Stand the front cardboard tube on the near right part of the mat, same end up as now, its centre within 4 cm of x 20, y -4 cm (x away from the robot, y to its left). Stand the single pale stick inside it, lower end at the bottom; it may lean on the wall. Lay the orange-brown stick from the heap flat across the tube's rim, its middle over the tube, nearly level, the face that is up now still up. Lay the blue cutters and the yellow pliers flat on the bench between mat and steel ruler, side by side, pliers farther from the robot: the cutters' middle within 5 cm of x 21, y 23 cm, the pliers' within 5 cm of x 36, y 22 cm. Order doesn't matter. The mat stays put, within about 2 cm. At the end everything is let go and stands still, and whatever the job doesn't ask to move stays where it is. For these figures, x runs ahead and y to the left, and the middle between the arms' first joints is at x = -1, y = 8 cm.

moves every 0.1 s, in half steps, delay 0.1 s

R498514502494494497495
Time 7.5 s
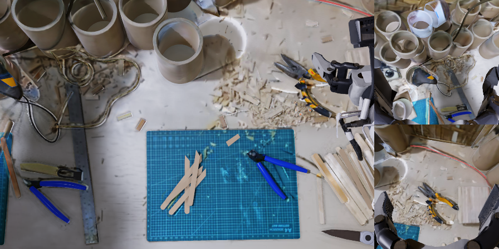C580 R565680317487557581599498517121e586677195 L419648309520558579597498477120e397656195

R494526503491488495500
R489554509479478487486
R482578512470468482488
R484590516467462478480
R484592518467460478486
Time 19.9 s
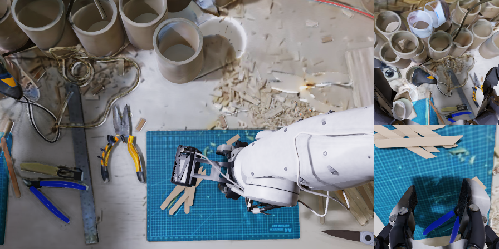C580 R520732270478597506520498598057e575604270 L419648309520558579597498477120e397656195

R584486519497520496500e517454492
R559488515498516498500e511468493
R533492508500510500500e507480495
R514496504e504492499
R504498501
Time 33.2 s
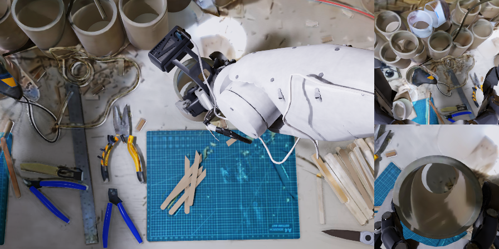C580 R505708303467590527564500577102e571589268 L419648309520558579597498477120e397656195

R566498379500446498490
R565498381500446498490
R565500381500446500490
R565500381500446500490
R561504387498450498490
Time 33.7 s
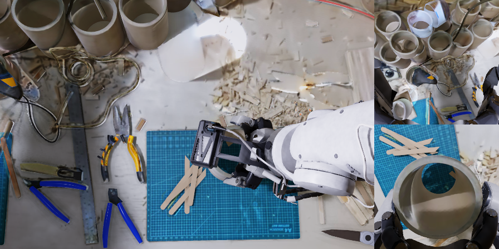C580 R520708272457590508518500598102e579580264 L419648309520558579597498477120e397656195

R558506392498454498490
R540518426500468500490
R526526457500482500490
R510526483500492500490
R505520495
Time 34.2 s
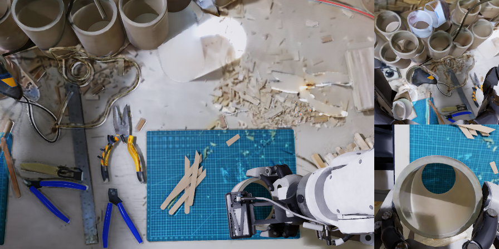C580 R530712252457590495489501599102e578579264 L419648309520558579597498477120e397656195

R499510504
R499504504
R499500504
R499500504
R499500504
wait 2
R500500502500500500519
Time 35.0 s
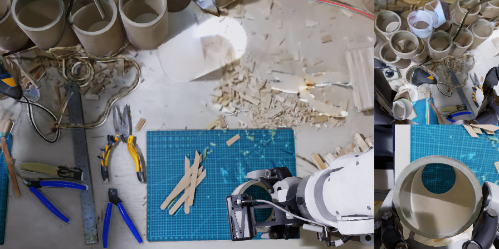C580 R530714252457590494488501599102e578581265 L419648309520558579597498477120e397656195

R500498502500500500519
R500498500500500500517
hold
hold
hold
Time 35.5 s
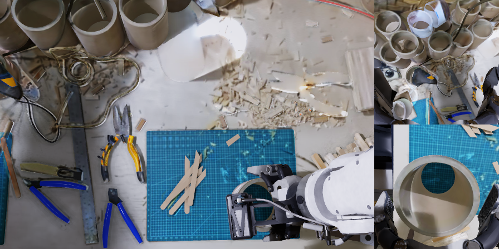C580 R530714252457590495488500599119e578580264 L419648309520558579597498477120e397656195

R518496500
R536494503
R575488512501498496500
R605484515503494494500
R603494517508478481481
R587506511512462469481
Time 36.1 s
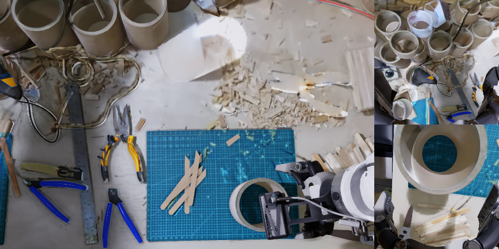C580 R546711253461592493482500598117e580576262 L419648309520558579597498477120e397656195

R573510509515450464468
R569514509517448464479
R552520501520446470474
R540526489519444474485
R525534477521442478481
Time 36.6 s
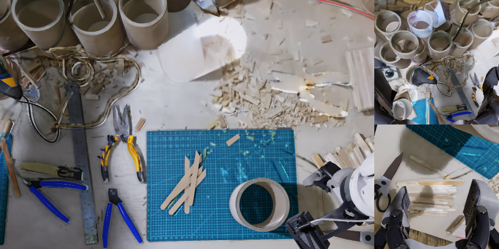C580 R562715255491600498441496580074e563574262 L419648309520558579597498477120e397656195

R513540473522442483488
R508544465520442486482e447576520
R508544465520440486488e455588519
R505544464522442489482
R505546462522440487488
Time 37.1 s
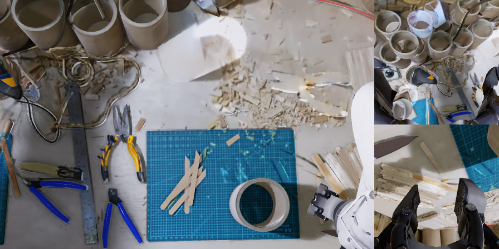C580 R566725251501598520408493537047e547590265 L419648309520558579597498477120e397656195

R507542463518446486485e456608494
R504538466515452490491e486596498
R505528480511472493492
R504520482505482495500
R501508496504490499500e517518506
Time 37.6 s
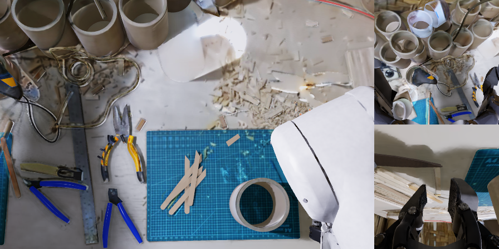C580 R567733245499594534400499498029e537612264 L419648309520558579597498477120e397656195

R500504498e523506511
hold
hold
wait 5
R500506500
R498510502500502500500
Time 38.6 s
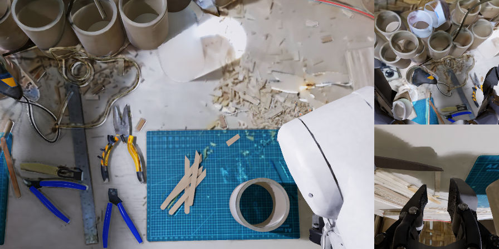C580 R567734245498594535400500495028e539614265 L419648309520558579597498477120e397656195

R498512502e544500518
R500512500498504500500e558500521
R500512502500506502500
R498512502
R498510498e541506511
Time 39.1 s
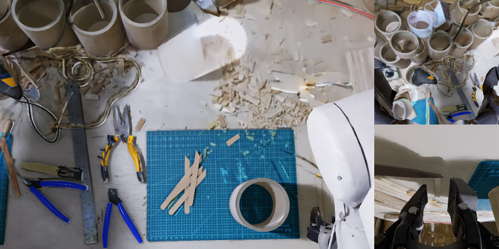C580 R567737245499594535400500497028e547615267 L419648309520558579597498477120e397656195

R500508498e551504512
R500506500
R500506502
R500506500
R500504500e526502505
